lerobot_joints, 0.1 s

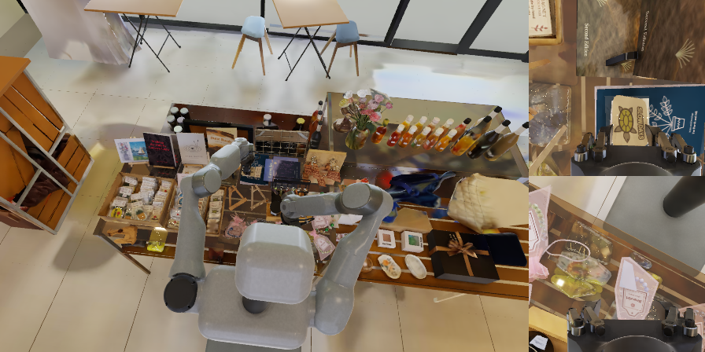R joints 61 72 -120 110 -21 30 -27, 381 -101 72, 1 0 -100, -47 88 0, 74. L joints 142 85 -59 -43 114 -13 -49, 711 120 88, 21 -5 -98, 98 2 21, 46. Camera -127 -16 1395, 53 3 -85, 10 -99 3
{"right_j1.pos": 60.7, "right_j2.pos": 71.9, "right_j3.pos": -120.1, "right_j4.pos": 109.6, "right_j5.pos": -20.9, "right_j6.pos": 30.2, "right_j7.pos": -27.5, "right_grip.pos": 83, "left_j1.pos": 141.5, "left_j2.pos": 84.8, "left_j3.pos": -59.3, "left_j4.pos": -42.6, "left_j5.pos": 114.0, "left_j6.pos": -13.0, "left_j7.pos": -48.6, "left_grip.pos": 52}

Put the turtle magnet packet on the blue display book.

{"right_j1.pos": 55.7, "right_j2.pos": 74.3, "right_j3.pos": -119.9, "right_j4.pos": 108.0, "right_j5.pos": -19.3, "right_j6.pos": 25.4, "right_j7.pos": -28.7, "right_grip.pos": 83, "left_j1.pos": 145.3, "left_j2.pos": 85.9, "left_j3.pos": -59.2, "left_j4.pos": -38.3, "left_j5.pos": 114.3, "left_j6.pos": -11.9, "left_j7.pos": -48.9, "left_grip.pos": 45}
